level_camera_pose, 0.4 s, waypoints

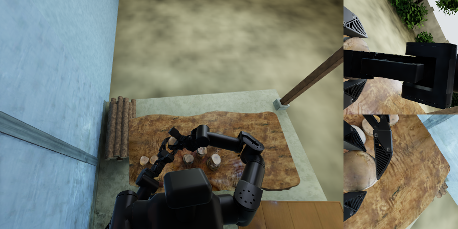R 9 1118 334, -40 86 30, 60 0 80, 69. L 16 1111 337, 44 31 84, 73 42 -54, 73. Camera 1310, 0 90 44, 100 0 0
R502779333460586530560500580069 L504778334544531584573542446073

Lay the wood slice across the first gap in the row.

R502779333460587530560500580082 L504778334544531584573542446057
